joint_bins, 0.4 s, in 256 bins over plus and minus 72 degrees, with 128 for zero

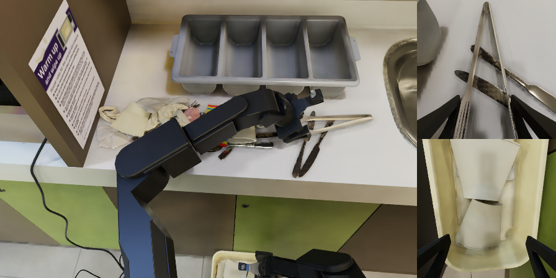R joints -37 5 113 -38 -35 11 18, 322 -32 233, 12 22 -97, 99 -3 12, 91. L joints 93 -14 -77 73 86 -18 -58, 537 -92 925, 26 -66 -70, -96 -24 -13, 64. Camera -15 80 1650, 56 8 -83, 9 -100 -4

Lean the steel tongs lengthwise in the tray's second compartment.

128 128 128 128 128 128 128 235 129 128 129 127 129 127 127 147
